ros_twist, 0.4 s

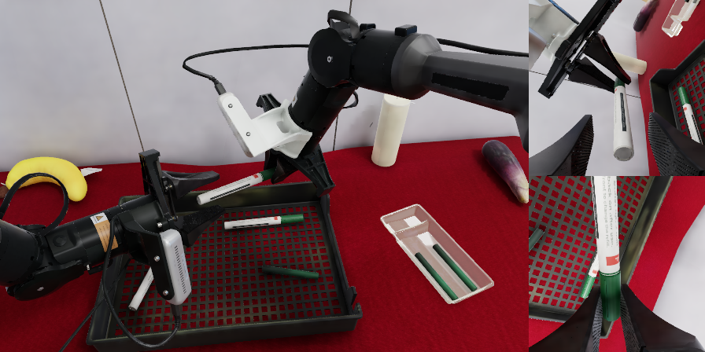R 426 -33 161, 23 32 -92, 84 42 35, 13. L 372 59 175, 52 -84 -15, -36 -6 -93, 44. Camera -16 6 570, 73 -4 -69, -8 -100 -3

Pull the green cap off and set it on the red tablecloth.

right_twist: {linear: {x: 0.000, y: 0.000, z: 0.000}, angular: {x: 0.00, y: 0.00, z: 0.00}}
right_gripper: {position: 0.000}
left_twist: {linear: {x: -0.002, y: -0.001, z: 0.000}, angular: {x: 0.00, y: 0.00, z: 0.00}}
left_gripper: {position: 0.000}
